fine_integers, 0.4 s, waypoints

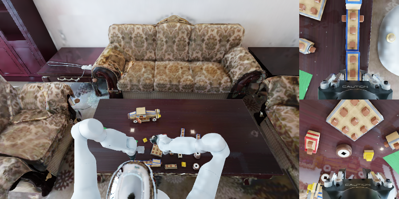R 614 -31 96, 61 34 -72, -48 88 0, 43. L 406 111 47, -1 -1 -100, -100 -5 1, 31. Camera -81 -59 1262, 70 4 -71, 3 -100 -3
61387,-3141,9615,-5939,23128,2430,4260,40614,11090,4711,22673,-21603,-6,3118

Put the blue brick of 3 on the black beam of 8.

61406,-3158,9591,-5914,23131,2418,4339,40692,11219,4395,22663,-21688,-24,0
